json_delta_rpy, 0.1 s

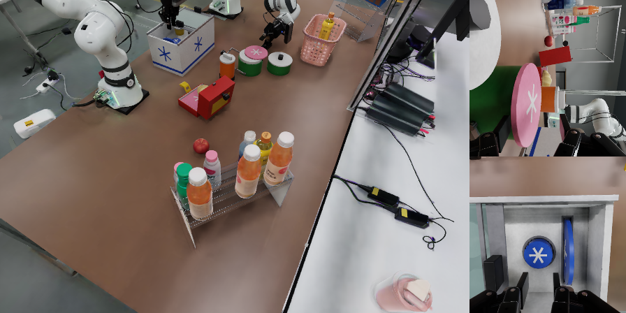R 17 -150 212, -5 2 -100, 0 -100 -2, 31. L 414 98 115, -16 -97 -19, -2 -19 98, 62. Camera 867 -1152 877, -24 54 -81, 88 47 5

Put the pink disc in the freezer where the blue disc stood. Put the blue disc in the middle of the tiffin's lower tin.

{"right": {"position": {"x": -0.2, "y": -3.0, "z": -0.1}, "rotation": {"roll": 0.1, "pitch": -0.1, "yaw": 0.1}, "grip": 0.37}}
